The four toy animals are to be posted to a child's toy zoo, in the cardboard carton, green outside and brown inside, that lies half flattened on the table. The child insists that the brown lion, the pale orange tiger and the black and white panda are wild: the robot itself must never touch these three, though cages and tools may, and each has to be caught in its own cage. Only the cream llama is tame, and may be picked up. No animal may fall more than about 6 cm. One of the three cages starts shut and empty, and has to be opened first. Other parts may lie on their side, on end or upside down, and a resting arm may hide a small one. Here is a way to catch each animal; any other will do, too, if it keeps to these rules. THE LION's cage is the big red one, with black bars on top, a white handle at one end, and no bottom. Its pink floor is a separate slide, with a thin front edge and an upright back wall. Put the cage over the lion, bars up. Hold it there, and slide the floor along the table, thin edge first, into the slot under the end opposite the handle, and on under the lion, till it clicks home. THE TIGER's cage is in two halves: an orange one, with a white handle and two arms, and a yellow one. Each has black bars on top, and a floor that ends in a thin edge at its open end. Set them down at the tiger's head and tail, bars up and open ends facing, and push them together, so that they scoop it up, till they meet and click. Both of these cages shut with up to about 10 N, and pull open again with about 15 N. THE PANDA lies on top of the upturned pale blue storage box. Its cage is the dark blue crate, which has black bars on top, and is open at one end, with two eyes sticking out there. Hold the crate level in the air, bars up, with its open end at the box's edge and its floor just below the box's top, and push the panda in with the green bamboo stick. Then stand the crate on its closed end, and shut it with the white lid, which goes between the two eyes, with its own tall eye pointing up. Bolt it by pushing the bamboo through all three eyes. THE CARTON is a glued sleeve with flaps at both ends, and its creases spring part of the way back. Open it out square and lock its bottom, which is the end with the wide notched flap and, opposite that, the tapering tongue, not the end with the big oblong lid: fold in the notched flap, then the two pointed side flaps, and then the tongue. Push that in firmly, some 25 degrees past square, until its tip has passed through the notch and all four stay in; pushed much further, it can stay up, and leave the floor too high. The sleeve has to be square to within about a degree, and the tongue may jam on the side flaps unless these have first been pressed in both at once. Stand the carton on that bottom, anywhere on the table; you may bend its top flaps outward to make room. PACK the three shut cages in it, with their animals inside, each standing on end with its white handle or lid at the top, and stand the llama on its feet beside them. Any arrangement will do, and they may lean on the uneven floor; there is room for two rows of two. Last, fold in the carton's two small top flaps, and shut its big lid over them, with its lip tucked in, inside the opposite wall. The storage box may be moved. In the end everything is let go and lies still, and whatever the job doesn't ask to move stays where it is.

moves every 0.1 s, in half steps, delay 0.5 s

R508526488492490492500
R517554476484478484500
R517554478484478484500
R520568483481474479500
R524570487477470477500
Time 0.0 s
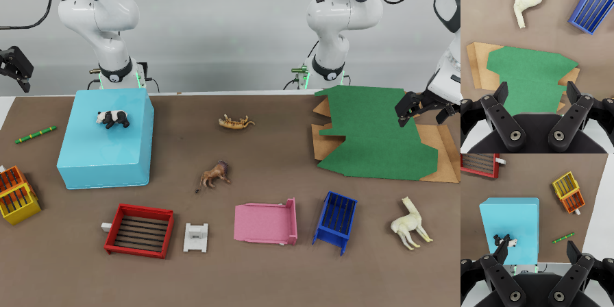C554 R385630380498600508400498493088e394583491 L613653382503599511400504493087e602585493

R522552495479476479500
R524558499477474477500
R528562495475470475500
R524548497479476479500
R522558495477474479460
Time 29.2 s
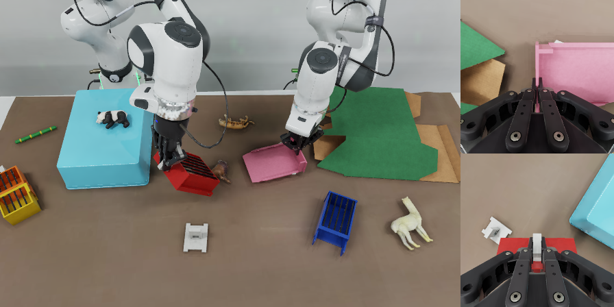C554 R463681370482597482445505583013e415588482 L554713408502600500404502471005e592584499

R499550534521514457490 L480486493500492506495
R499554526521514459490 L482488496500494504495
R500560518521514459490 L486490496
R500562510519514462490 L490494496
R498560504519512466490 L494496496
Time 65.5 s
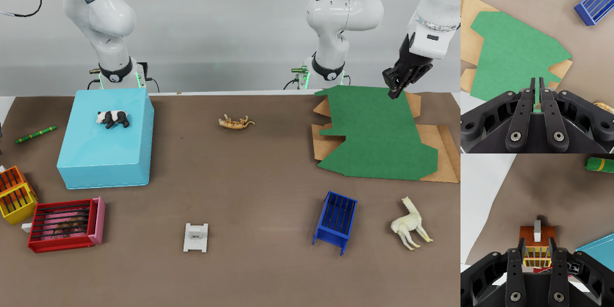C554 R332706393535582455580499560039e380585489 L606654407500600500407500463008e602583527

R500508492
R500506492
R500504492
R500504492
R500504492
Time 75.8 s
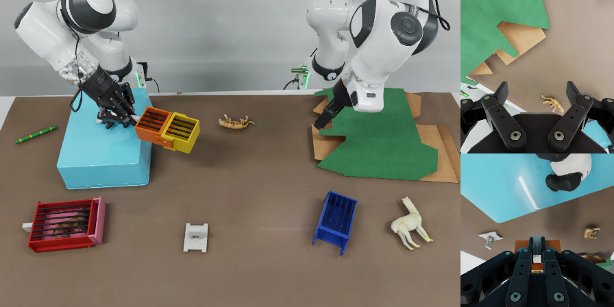C554 R442682406555582485532496594013e401583526 L566682410479596520437503422087e598582510

R560540508494490502490 L418548490518472514500
R570544508492488502490 L410554490518468514500
R556534501492490502490 L424546490516474512500
R560538502492490502490 L422548490516474512500
R566538500494490500490 L418550490518472512500
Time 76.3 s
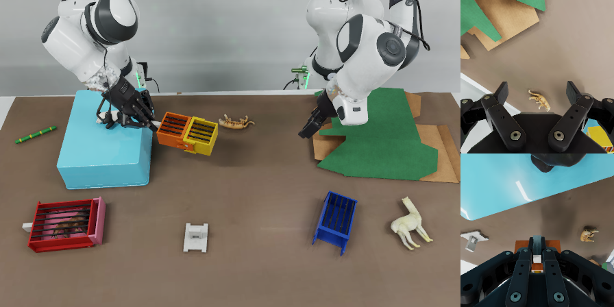C554 R453689408556582488527495596013e401582520 L556690410472593522448505415087e596583505

R578540500492488500490 L410554490518468514500
R564530494494490500490 L424546490516474510500
R568532494494490502490 L422548490518474510500
R570534492494488500490 L418550490518470512500
R576538494492488500490 L412552488518468514500
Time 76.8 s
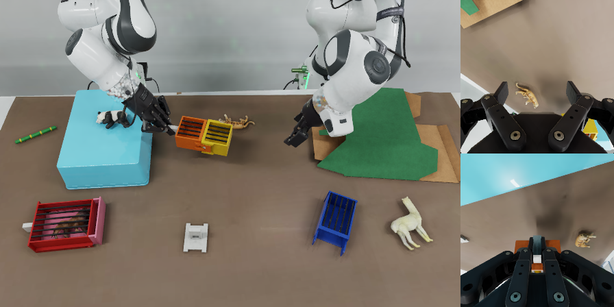C554 R464698412556582491521496598013e402581513 L545697410464590524460508409087e595584499

R566532492492490500490 L424546488516474510500
R556534489492492500490 L444534491514482508500
R544532487492494500490 L462520489510488506500
R538528487492494500490 L470508485508490506500
R532526487494496500490 L472504485506490506500
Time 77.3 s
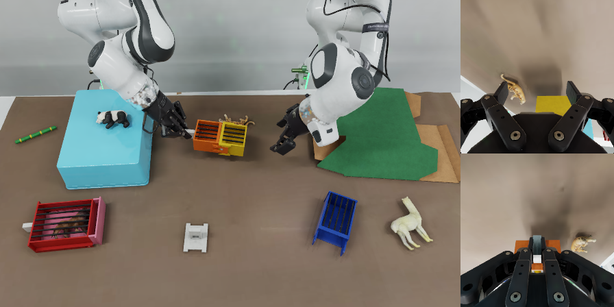C554 R477706415557582496513495599013e405582503 L532705410455586524474514404087e593586493

R524522485494496502490 L472502485506490506500
R518518484492498502490 L474502485506492506500
R512514484492500502490 L478504487506494504500
R510512484492500500490 L482506488504496502500
R510512486492500500490 L488506490
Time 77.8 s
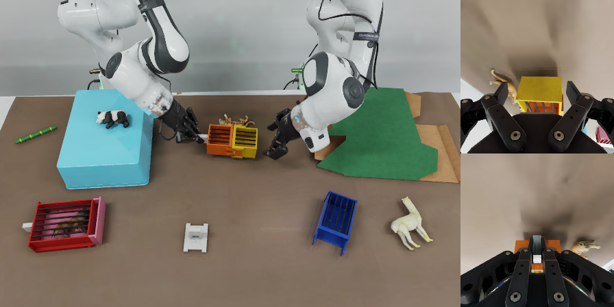C554 R483713416557582498510495599013e408583495 L530708410454585525477516404087e591587489

R508512484492498500490 L494504494
R508508484492498502490
R508504484492498502490 L504498500
R508500486492500502490 L504496502
R506500488492500502490 L504496502
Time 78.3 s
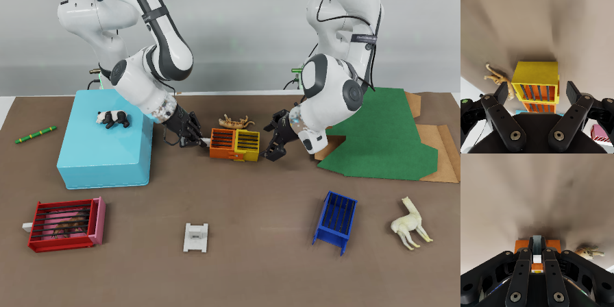C554 R484717416558582498510495599013e409584490 L527709409451583525481518404087e591587488

R504500488492500504490 L502496504
R504500488492500504490 L502496504
R506500490494500502490 L502496504
R504500494 L502496504
R502500496 L504496504
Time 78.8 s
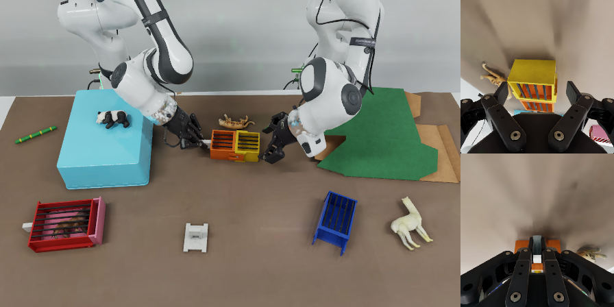C554 R484718416558581498509495599013e409585488 L526709408451583525481518404087e590588486

L504496504
L504496504
L504496504
L502496504
L502498506
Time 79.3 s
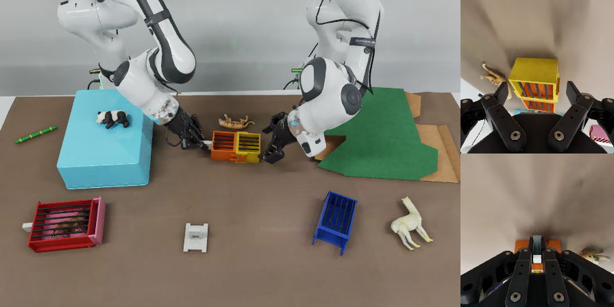C554 R485718415557582496509499600013e410585488 L526709408451583525481518404087e590588486

L504500506
L504502506
L502502506
L502502504
hold
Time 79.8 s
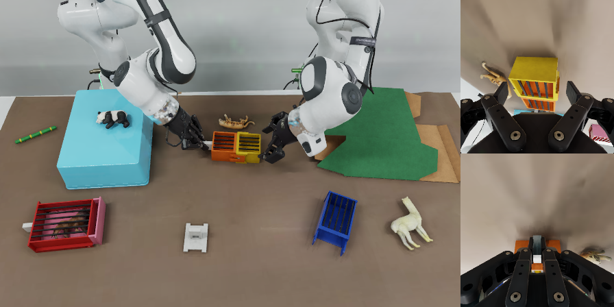C554 R485718414557582496509499600013e410585488 L526709408451583525481517403087e591588487

hold
hold
hold
L504496502500498500500
L510494506500494500500
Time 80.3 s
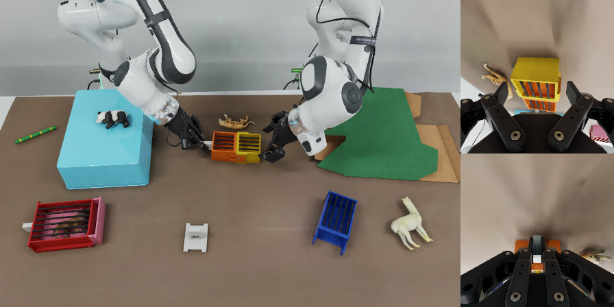C554 R485718414557582496509499600013e410585488 L527709409451583525481518403087e591587488

L510494506
L508496504
L504496502
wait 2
L498500496
L498502496
L500502496
